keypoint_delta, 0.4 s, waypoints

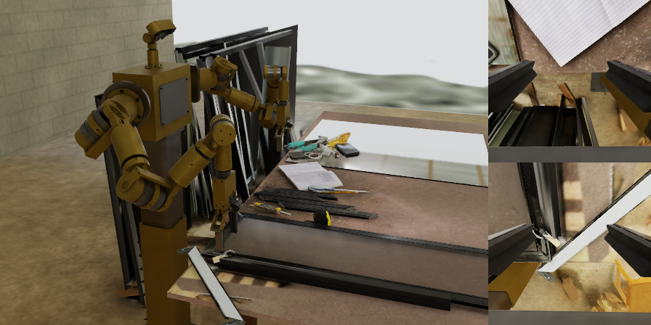R -51 741 1317, 3 100 1, -36 3 -93, 91. L 186 747 2241, 1 100 2, -37 2 -93, 91. Camera 864, 0 34 94, 100 0 0

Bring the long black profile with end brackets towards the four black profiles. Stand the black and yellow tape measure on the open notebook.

R494508492509501495489501503 L502502477501496494512502490
